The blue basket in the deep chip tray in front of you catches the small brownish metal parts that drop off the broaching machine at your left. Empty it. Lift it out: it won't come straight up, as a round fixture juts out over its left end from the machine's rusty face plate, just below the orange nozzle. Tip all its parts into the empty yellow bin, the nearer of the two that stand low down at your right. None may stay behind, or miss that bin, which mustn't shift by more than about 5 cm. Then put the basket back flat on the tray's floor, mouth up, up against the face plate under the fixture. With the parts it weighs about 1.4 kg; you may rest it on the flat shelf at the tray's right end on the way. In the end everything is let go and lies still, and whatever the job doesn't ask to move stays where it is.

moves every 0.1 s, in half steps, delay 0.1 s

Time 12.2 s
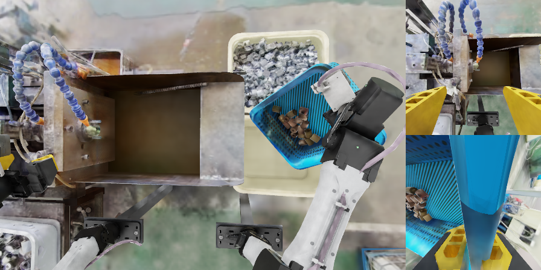C598 R572667270541578547561438549006 L384631238498588547600503498094

R492578453497470465495
R486582447500474465495
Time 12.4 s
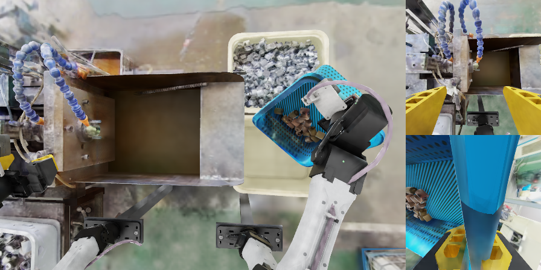C598 R569670269540571558550430551005 L384631238498588547600503498094

R483580447504476466495
R485574446510484466495
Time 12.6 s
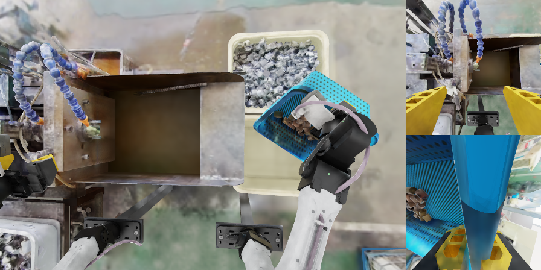C598 R565674267538564567538423551005 L384631238498588547600503498094

R486564444515490467495
R493552440519502468496
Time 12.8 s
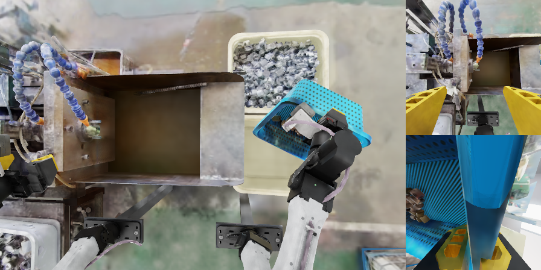C598 R561678264535555576528416547004 L384631238498588547600503498094

R501542436521512470497
R509528439521520472497
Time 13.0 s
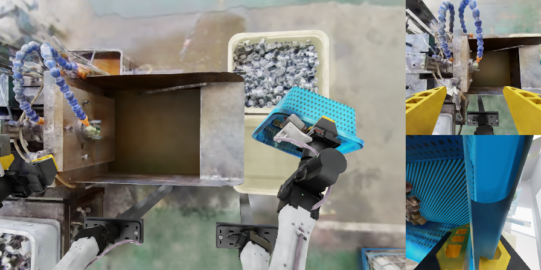C598 R557681260534545583520411540004 L384631238498588547600503498094

R515518442521524475497
R517508445519526477497
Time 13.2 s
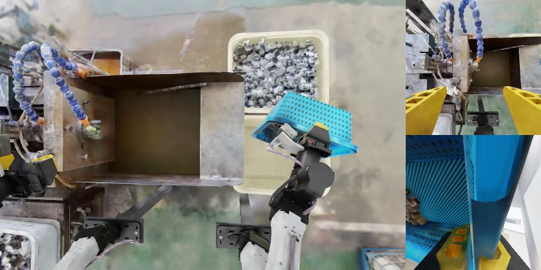C598 R555682257535535587515407532004 L384631238498588547600503498094

R521502447519528479497
R524498450518528481497
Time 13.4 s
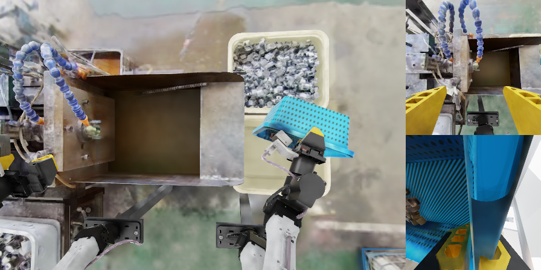C598 R553681253536527589510404525004 L384631238498588547600503498094

R525494454516528482497
R528488457516530485497
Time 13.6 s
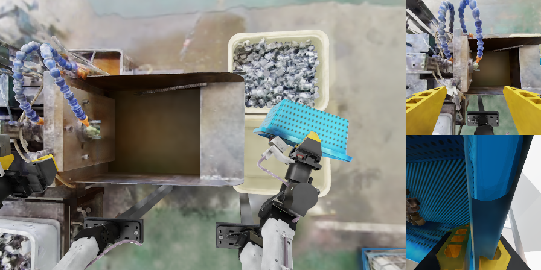C598 R550679250536517592505401516004 L384631238498588547600503498094

R528486457515530486497
R528474454513530488497
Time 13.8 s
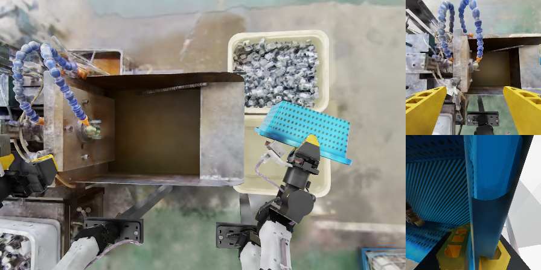C598 R550676249536511592502401511004 L384631238498588547600503498094

R528464451513532491497
R527448450517532489497
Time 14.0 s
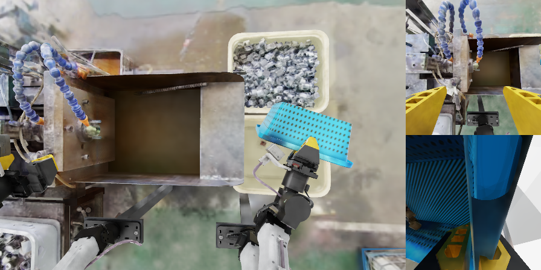C598 R548673247536507593500400507004 L384631238498588547600503498094

R530430453522532485497
R530432453520532486497
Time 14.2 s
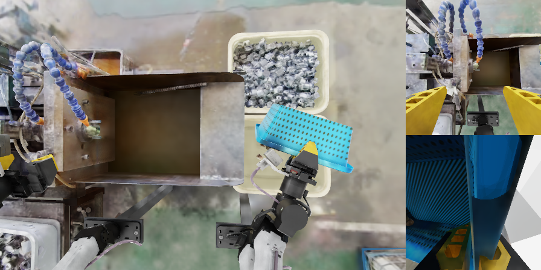C598 R547665245536497593496400499004 L384631238498588547600503498094

R531456451511534495497
R534492457500534503497
